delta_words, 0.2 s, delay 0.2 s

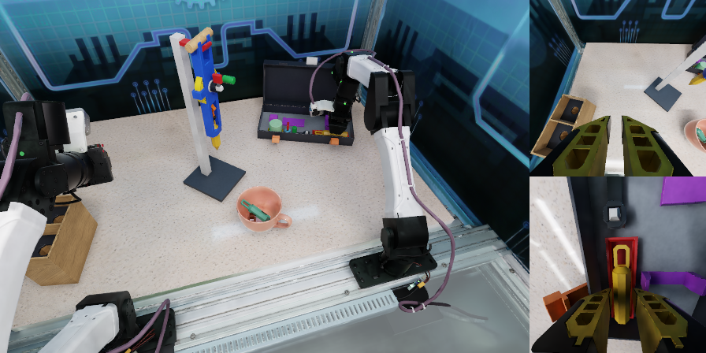R 234 663 793, -12 99 -5, 12 6 99, 27. L -329 417 401, -21 64 74, 96 0 27, 15. Camera 694, 0 75 66, 100 0 0

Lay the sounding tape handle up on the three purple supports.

R left 1 up 22 tipaway 2 close 1 L close 1
